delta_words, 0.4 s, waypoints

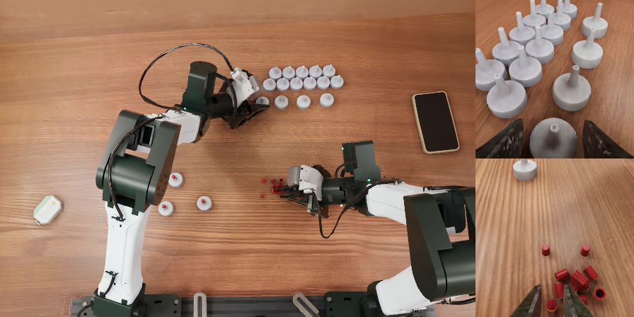R 85 884 220, -84 53 10, 13 2 99, 17. L 32 886 450, 84 44 32, 37 -1 -93, 42. Camera 911, -2 95 32, 100 3 0

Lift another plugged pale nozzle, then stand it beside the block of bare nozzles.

R right 2 up 10 away 8 tipaway 3 cw 1 tipright 1 close 1 L up 70 away 10 tipaway 6 cw 1 tipright 1 close 1
